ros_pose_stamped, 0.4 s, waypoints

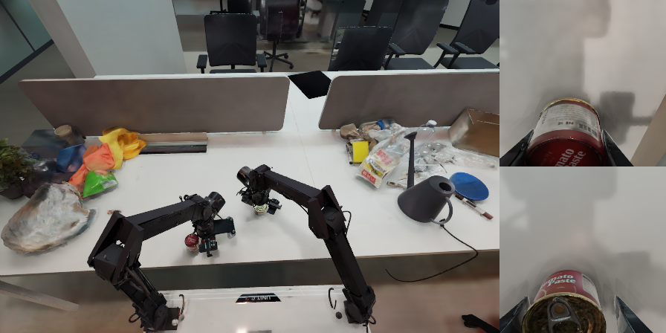R 367 -33 26, 11 -10 -99, -49 -87 3, 71. L 233 169 26, -1 1 -100, -98 -18 1, 52. Camera -98 33 835, 65 -3 -76, -3 -100 1
right_pose: {position: {x: 0.3666, y: -0.0334, z: 0.0258}, orientation: {x: 0.966, y: -0.250, z: 0.065, w: 0.033}}
right_gripper: {position: 0.0705}
left_pose: {position: {x: 0.2332, y: 0.1693, z: 0.0261}, orientation: {x: -0.768, y: 0.640, z: 0.008, w: 0.001}}
left_gripper: {position: 0.0518}

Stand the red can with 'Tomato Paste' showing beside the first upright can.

right_pose: {position: {x: 0.3678, y: -0.0313, z: 0.0226}, orientation: {x: 0.966, y: -0.251, z: 0.065, w: 0.025}}
right_gripper: {position: 0.0255}
left_pose: {position: {x: 0.2339, y: 0.1684, z: 0.0312}, orientation: {x: -0.768, y: 0.640, z: 0.005, w: -0.002}}
left_gripper: {position: 0.0703}
